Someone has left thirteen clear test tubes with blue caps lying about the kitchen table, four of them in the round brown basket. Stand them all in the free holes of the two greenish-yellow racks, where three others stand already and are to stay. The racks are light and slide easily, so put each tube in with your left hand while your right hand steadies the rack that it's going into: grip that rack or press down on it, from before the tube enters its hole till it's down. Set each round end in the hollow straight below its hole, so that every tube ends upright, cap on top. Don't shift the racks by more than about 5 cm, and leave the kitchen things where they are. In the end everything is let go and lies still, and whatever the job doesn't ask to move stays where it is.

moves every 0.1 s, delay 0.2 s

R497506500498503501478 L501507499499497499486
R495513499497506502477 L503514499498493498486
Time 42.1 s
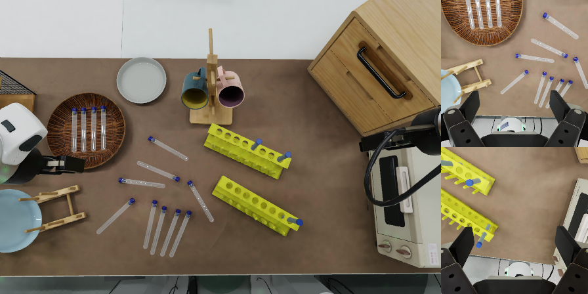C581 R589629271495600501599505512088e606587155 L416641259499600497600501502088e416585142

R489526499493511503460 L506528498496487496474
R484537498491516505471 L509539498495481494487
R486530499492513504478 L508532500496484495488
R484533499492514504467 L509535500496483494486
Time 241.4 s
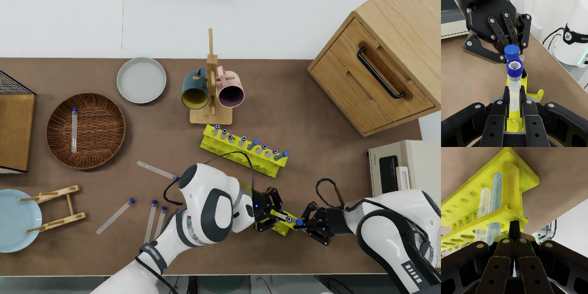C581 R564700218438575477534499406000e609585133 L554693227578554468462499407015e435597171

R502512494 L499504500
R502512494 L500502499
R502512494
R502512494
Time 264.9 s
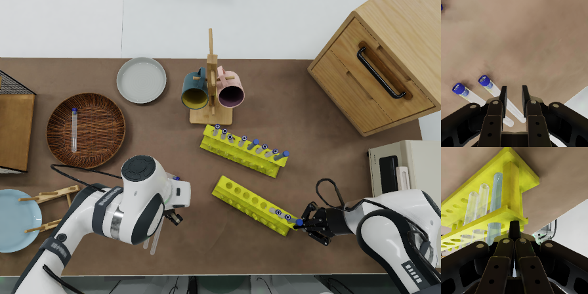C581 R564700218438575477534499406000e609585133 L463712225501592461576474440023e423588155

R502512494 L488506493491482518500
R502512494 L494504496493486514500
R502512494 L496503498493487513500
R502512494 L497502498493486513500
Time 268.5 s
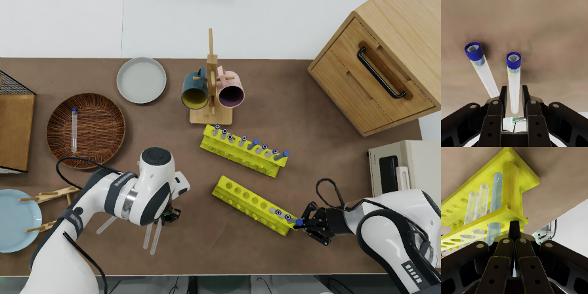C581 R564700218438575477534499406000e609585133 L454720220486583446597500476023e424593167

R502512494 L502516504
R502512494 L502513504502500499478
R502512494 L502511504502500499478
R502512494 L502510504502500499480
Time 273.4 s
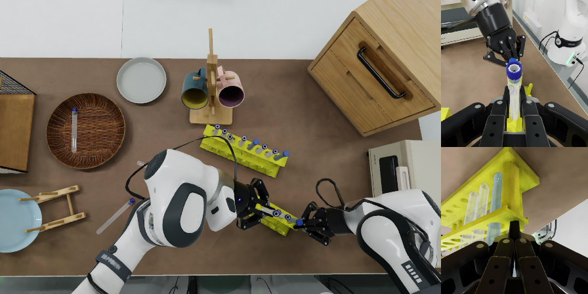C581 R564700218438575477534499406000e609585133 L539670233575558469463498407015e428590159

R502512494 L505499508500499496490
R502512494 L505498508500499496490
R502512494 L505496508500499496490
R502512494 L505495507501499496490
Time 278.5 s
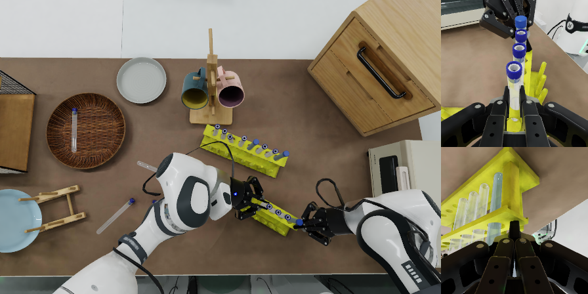C581 R564700218438575477534499406000e609585133 L541694235579554470464501407015e429597172

R502512494 L497505498
R502512494 L497505498
R502512494 L496505498
R502512494 L496504498500500502514
R502512494 L496504498500500502508
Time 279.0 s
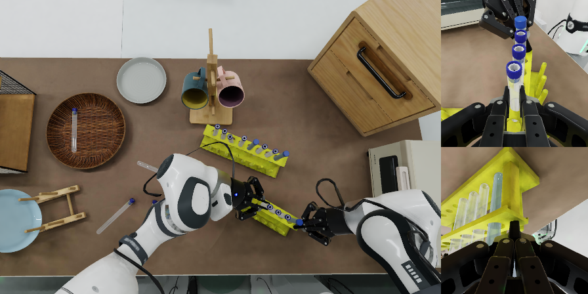C581 R564700218438575477534500406000e609585133 L541694235578554470464501407015e429597172

R502512494 L493502499500500502508
R502512494 L491496501
R502512494 L489486505
R502512494 L487479508
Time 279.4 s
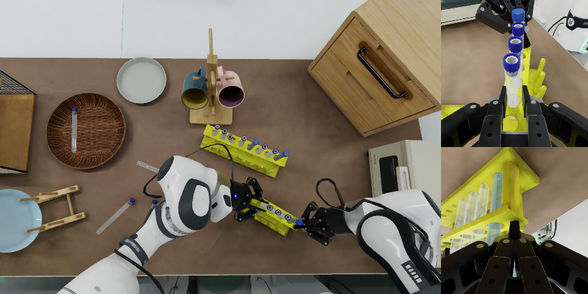C581 R564700218438575477534500406000e609585133 L540697234578556471464500407023e429596172

R502512494 L485477506
R502512494 L483476504
R502512494 L476477503498503499500
R502512494 L469478503497503500500
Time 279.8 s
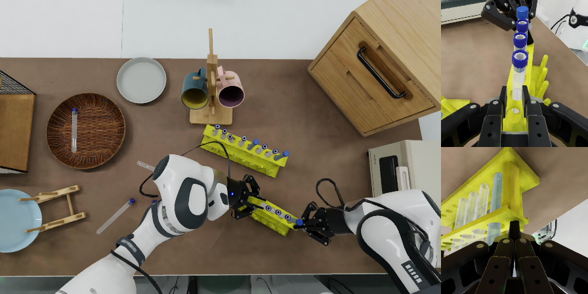C581 R564700218438575477534500406000e609585133 L538695237578557473466502406023e429596171

R502512494 L459481503496502502500
R502512494 L453483502495501503500
R502512494 L449487500491498508500
R502512494 L448490498488495513500
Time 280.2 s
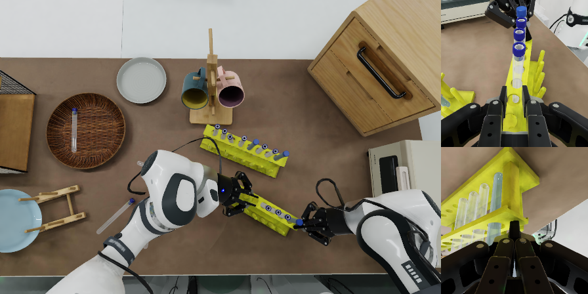C581 R564700218438575477534500406000e609585133 L529693240577557473466501406023e426594168

R502512494 L449493496485492518500
R502512494 L450495494484490520500
R502512494 L450497492484489521500
R502512494 L449499492484489522500
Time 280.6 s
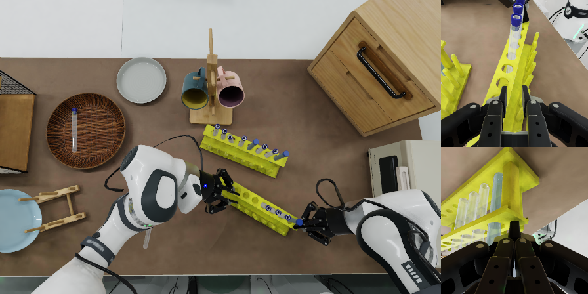C581 R564700218438575477534500406000e609585133 L515694241571565472474488404023e424592165

R502512494 L448501491484488522500
R502512494 L448502491484487523500
R502512494 L449503490485487523500
R502512494 L449504490486487523500
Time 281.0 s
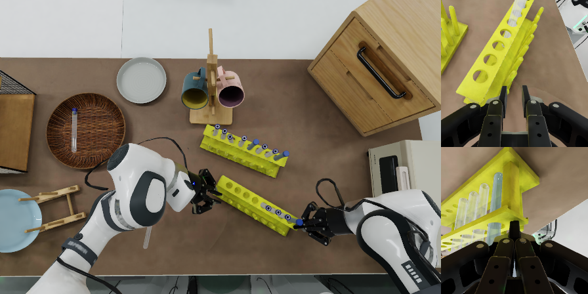C581 R564700218438575477534500406000e609585133 L501698240560575471490472405023e423590161

R502512494 L450504489486486523506
R502512494 L450504489487486523506
R502512494 L451504488487485523508
R502512494 L452504488488485523500
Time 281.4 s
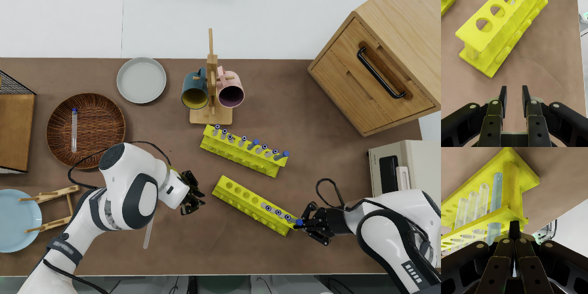C581 R564700218438575477534500406000e609585133 L488703239546583470510461408029e422590159

R502512494 L454504488488484523500
R502512494 L456504488488484523500
R502512494 L458503488489483523500
R502512494 L459502488489483523500
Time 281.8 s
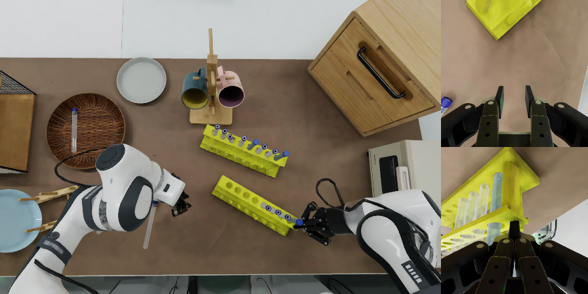C581 R564700218438575477534500406000e609585133 L476707237533589468531458415031e422589158

R502512494 L461502488490482523500
R502512494 L462501488490482523500
R502512494 L464500489490482523500
R502512494 L466500489491481523500
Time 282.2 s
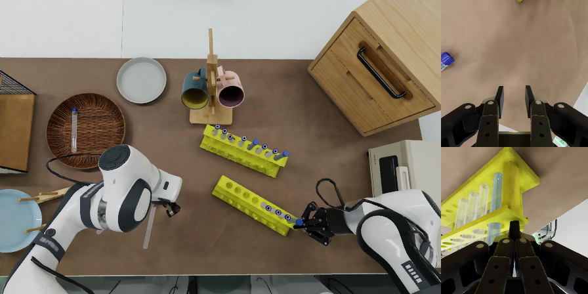C581 R564700218438575477534500406000e609585133 L466711234520592465553460425031e421589158

R502512494 L468500490491481523500
R502512494 L471501491491480523500
R502512494 L473501491491480523500
R502512494 L476501492491479522500
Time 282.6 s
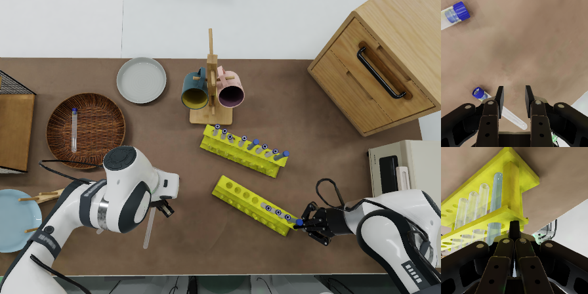C581 R564700218438575477534500406000e609585133 L458713231508592461573468439031e421589159

R502512494 L478500494491479522500
R502512494 L481498496491480521500
R502512494 L485496499493485516500
R502512494 L487494501493485515500
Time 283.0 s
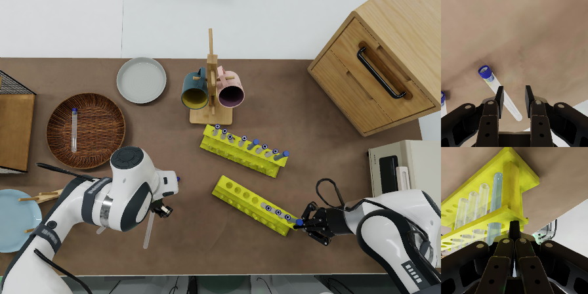C581 R564700218438575477534500406000e609585133 L452716227499590456588480457031e421590161

R502512494 L487494501493484515500
R502512494 L488493502493486514500
R502512494 L489493503494487513500
R502512494 L489493503494488513500
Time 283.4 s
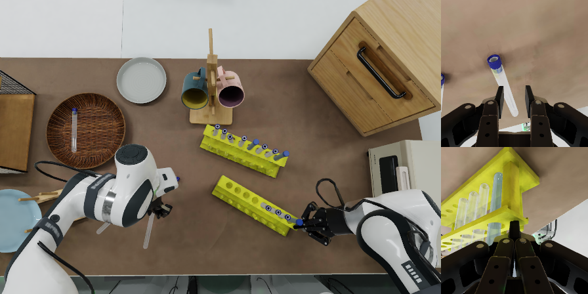C581 R564700218438575477534500406000e609585133 L450716226495588452595489470031e421591163

R502512494 L490493503495490511500
R502512494 L490493503495493509500
R502512494 L492492503496495507500
R502512494 L493491504496497506500
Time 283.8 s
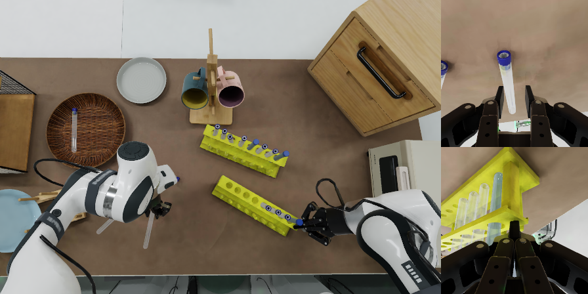C581 R564700218438575477534500406000e609585133 L449717225494586449598495480031e421592165

R502512494 L494491505497498505500
R502512494 L494490505497499504500
R502512494 L494490505497499504500
R502512494 L495492504498499503500
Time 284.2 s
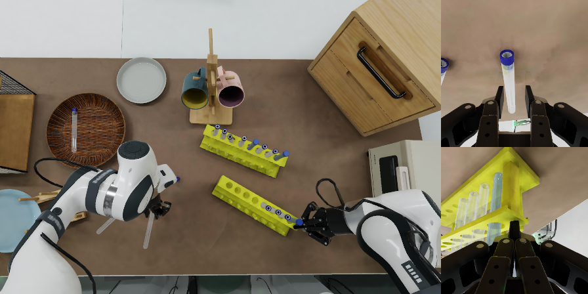C581 R564700218438575477534500406000e609585133 L448717225493585448598497481031e421592166

R502512494 L497495503498499502500
R502512494 L498498501
R502512494
R502512494
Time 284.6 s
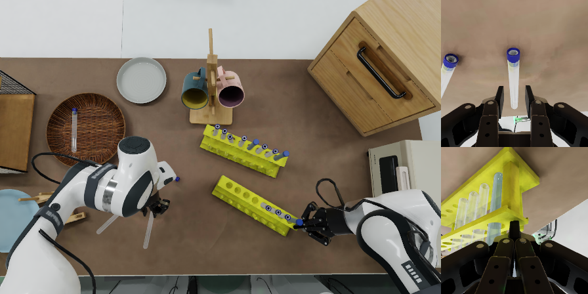C581 R564700218438575477534500406000e609585133 L447715227491584446598499482031e421593167

R502512494
R502512494
R502512494
R502512494
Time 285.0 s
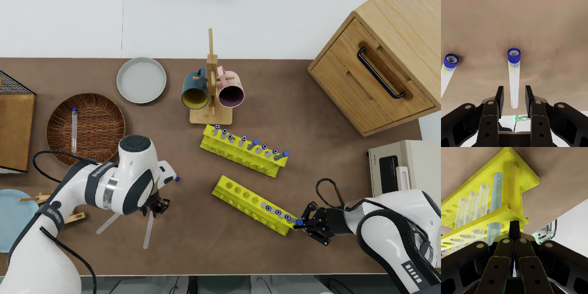C581 R564700218438575477534500406000e609585133 L447715226491583446598499483031e421593168

R502512494 L499505498
R502512494 L499511498
R502512494 L499517498
R502512494 L499523498
R502512494 L499524500
R502512494 L500524501
R502512494 L500520502
R502512494 L500517502
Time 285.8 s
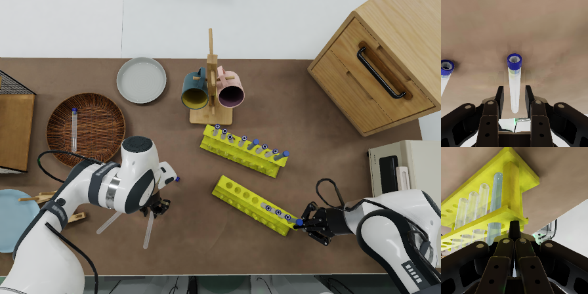C581 R564700218438575477534500406000e609585133 L447720226491582444598499482031e421594170

R502512494 L500514502
R502512494 L500512502503500500500
R502512494 L500510502503500500470
R502512494 L500508501503500500470
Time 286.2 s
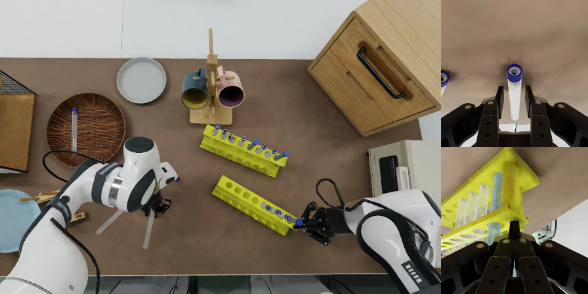C581 R564700218438575477534500406000e609585133 L447723226491582444598499482031e421595172

R502512494 L501507501503499499472
R502512494 L502507500503499499486
R502512494 L504498501503499499486
R502512494 L505488503503499499486
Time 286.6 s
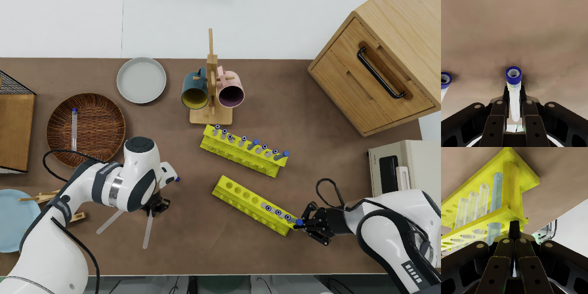C581 R564700218438575477534500406000e609585133 L446723226490582444598500482015e421595172

R502512494 L508476504503500499490
R502512494 L512463505503500498490
R502512494 L519450505504503495490
R502512494 L525441503505506491490
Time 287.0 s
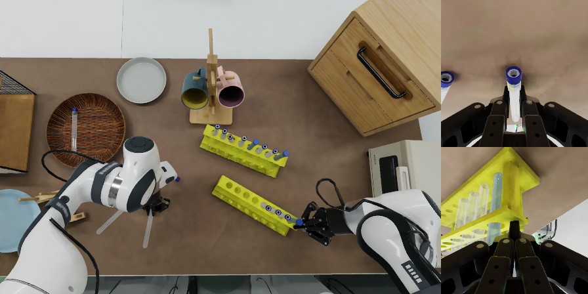C581 R564700218438575477534500406000e609585133 L447721228490584447598500482015e421594170

R502512494 L530438502507510486490
R502512494 L533438501508514483490
R502512494 L535441499509516481490
R502512494 L538444499509517480490
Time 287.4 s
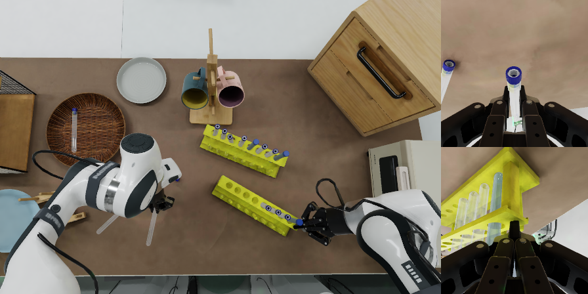C581 R564700218438575477534500406000e609585133 L455706231495589454597493475015e422591162

R502512494 L540448499510518480490
R502512494 L542452500510518480490
R502512494 L545455501511518479490
R502512494 L548458503512518479490
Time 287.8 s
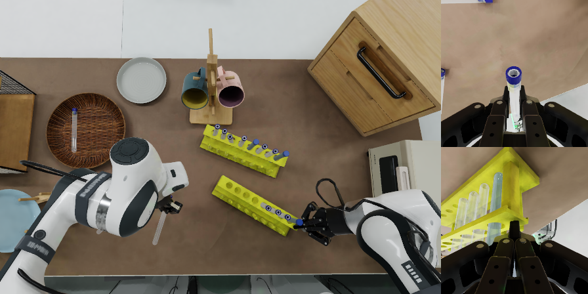C581 R564700218438575477534500406000e609585133 L466692232504593463589479459015e423588152

R502512494 L551461504512518479490
R502512494 L553463504513518480490
R502512494 L552466504512518480490
R502512494 L551469504512518481490
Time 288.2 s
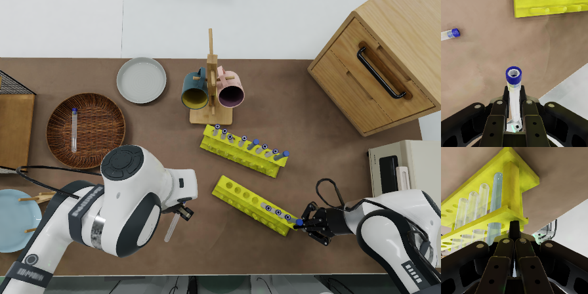C581 R564700218438575477534500406000e609585133 L480681234517595472575469442015e423586146

R502512494 L539476502509514485490
R502512494 L539478503510514484490
R502512494 L542478503510515483490
R502512494 L533482502508511486490
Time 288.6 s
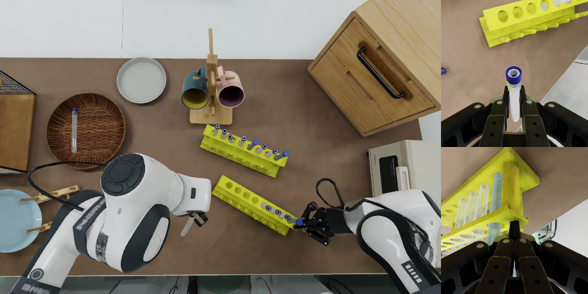C581 R564700218438575477534500406000e609585133 L492675235528594479561465429015e424586143

R502512494 L534482501509512486490
R502512494 L537481502510514484490
R502512494 L542480502512516482490
R502512494 L544481502512517481490
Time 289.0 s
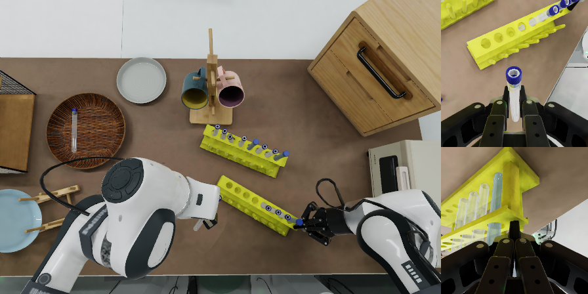C581 R564700218438575477534500406000e609585133 L502671236539591483547464419015e424586142

R502512494 L543483502513518480490
R502512494 L542486502513518480490
R502512494 L539490503512518480490
R502512494 L537493503512518480490
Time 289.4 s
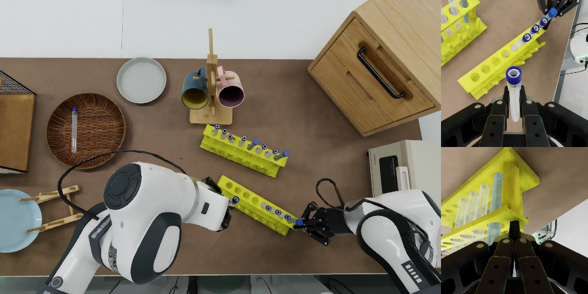C581 R564700218438575477534500406000e609585133 L513666237552584486526468409015e425586142

R502512494 L535496503512518480490
R502512494 L534497504512518480490
R502512494 L531499504512517480490
R502512494 L529499504512517480490
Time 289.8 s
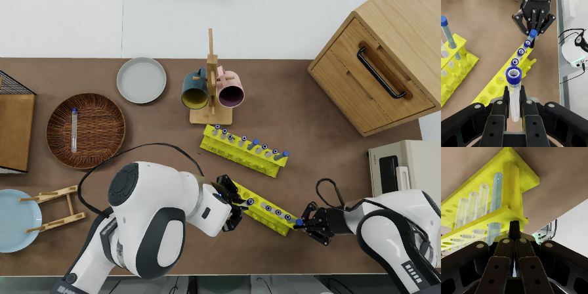C581 R564700218438575477534500406000e609585133 L522664238564575484504476403015e425586145

R502512494 L527500504512517480490
R502512494 L525500504512517481490
R502512494 L522501504511515483490
R502512494 L520501503509513484490
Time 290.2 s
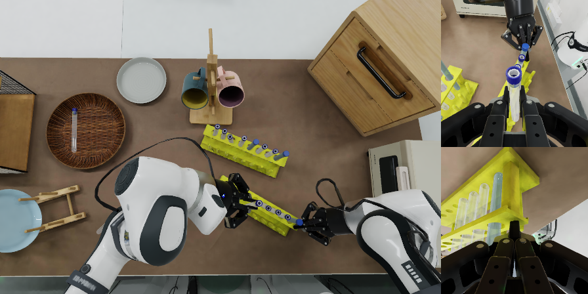C581 R564700218438575477534500406000e609585133 L528666238574565481485488402015e426587150

R502512494 L517501502506510488490
R502512494 L514501501504507491490
R502512494 L512500500502505493490
R502512494 L510500500501504495490
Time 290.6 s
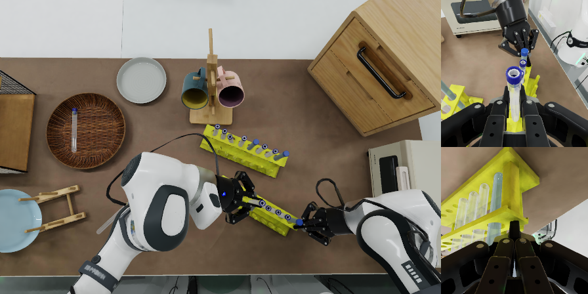C581 R564700218438575477534500406000e609585133 L531669239578559478475498403015e426588154

R502512494 L509501500501503496490
R502512494 L509500500500502496490
R502512494 L508498500500502496490
R502512494 L508496500500501496490
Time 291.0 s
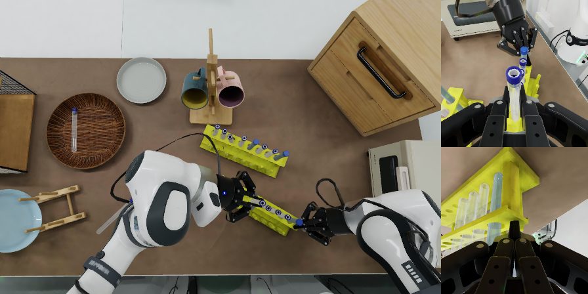C581 R564700218438575477534500406000e609585133 L532671239578558477473499404015e427589156

R502512494 L508495501500501497490
R502512494 L508494501501501497490
R502512494 L507493501501501497490
R502512494 L507493501501501497490
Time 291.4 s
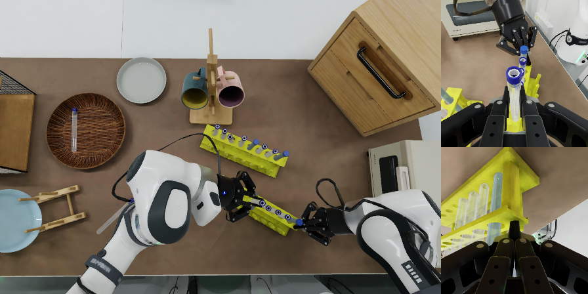C581 R564700218438575477534500406000e609585133 L532672239579557477472499404015e427589157

R502512494 L506494501
R502512494 L505497500
R502512494 L503499500
R502512494
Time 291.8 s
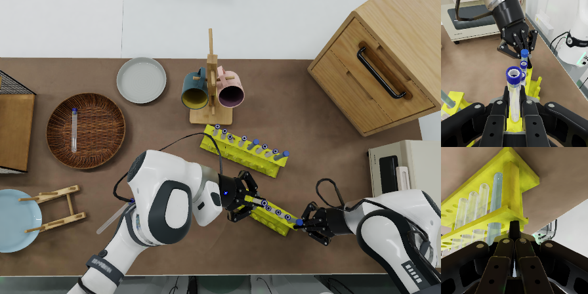C581 R564700218438575477534500406000e609585133 L534670239580556477472501404015e427589157

R502512494
R502512494
R502512494
R502512494
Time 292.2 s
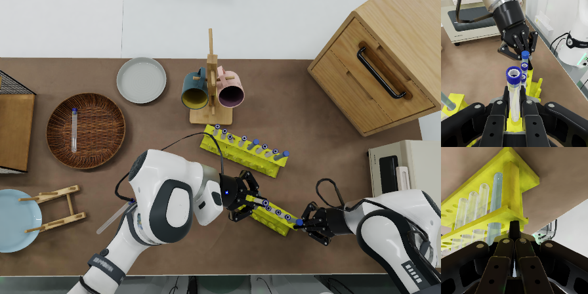C581 R564700218438575477534500406000e609585133 L534670239580555477472501404015e427590158

R502512494 L500502499
R502512494 L501504498
R502512494 L501507498
R502512494 L500510498
R502512494 L500512499
R502512494 L499514500501499500490
R502512494 L499515500
R502512494 L498517500
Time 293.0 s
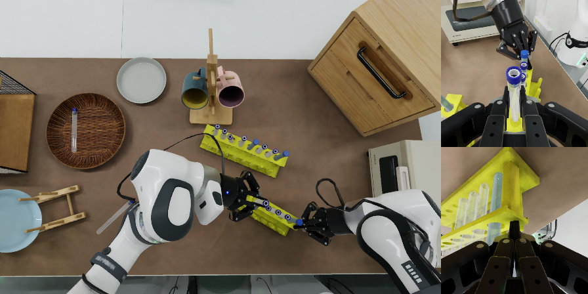C581 R564700218438575477534500406000e609585133 L535672239580555475471500404015e427590159

R502512494 L498519500
R502512494 L499522499
R502512494 L499525499
R502512494 L499526499
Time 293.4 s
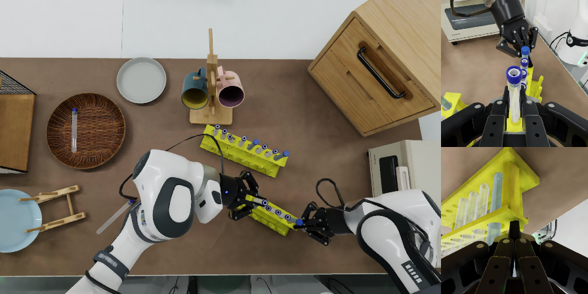C581 R564700218438575477534500406000e609585133 L535676239580554476471501404015e427591161

R502512494 L499527500
R502512494 L499527500
R502512494 L499527500
R502512494 L499526500
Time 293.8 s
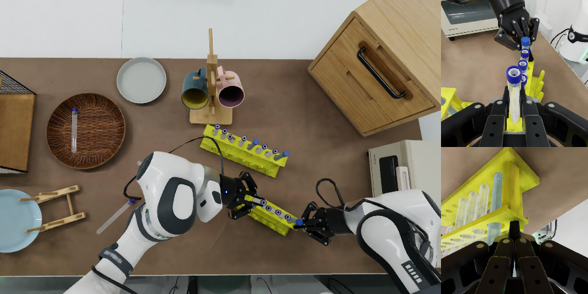C581 R564700218438575477534500406000e609585133 L535682239580554475471500404015e428592163

R502512494 L498520500
R502512494 L498518500
R502512494 L498516500
R502512494 L497515499
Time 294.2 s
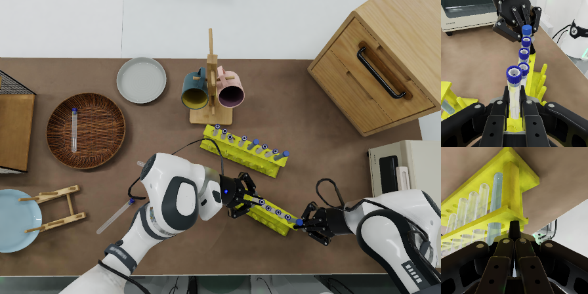C581 R564700218438575477534500406000e609585133 L535688239581554475471500404015e428593166

R502512494 L497515499
R502512494 L497514499
R502512494 L497513499
R502512494 L497513499501499503490
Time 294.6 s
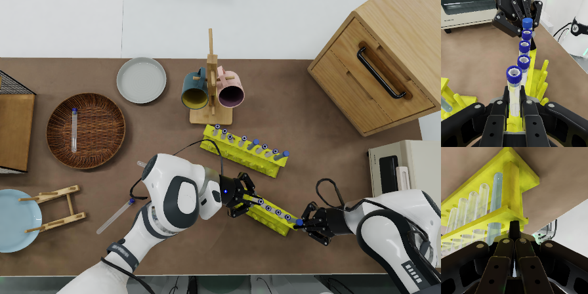C581 R564700218438575477534500406000e609585133 L535691239581554475471500404015e429594168

R502512494 L496513500501499503490
R502512494 L496511500501499503490
R502512494 L496509500501499502490
R502512494 L497508500
